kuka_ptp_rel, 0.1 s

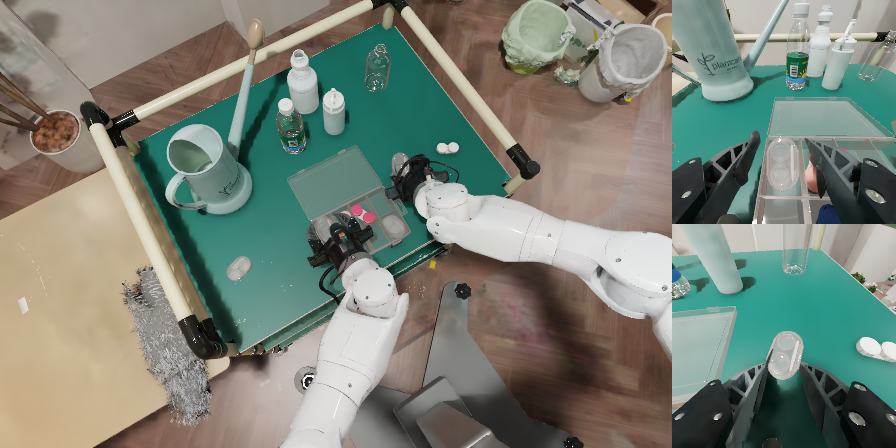R joints -22 -70 -4 -52 112 12 -44, 673 -167 15, 67 -14 -73, -20 -98 0, 41. L joints 20 -68 13 -73 -104 -4 48, 633 69 57, 83 -2 -55, -2 -100 0, 57. Camera 390 166 940, 25 -13 -96, -49 -87 -1

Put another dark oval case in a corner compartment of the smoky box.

R: PTP_REL {A1 0.28, A2 0.04, A3 0.12, A4 -0.33, A5 0.20, A6 0.33, A7 -0.59}
R: GRIP(0.0)
L: PTP_REL {A1 -0.23, A2 0.44, A3 -0.04, A4 -1.06, A5 -0.03, A6 -0.01, A7 0.59}
L: GRIP(57.9)
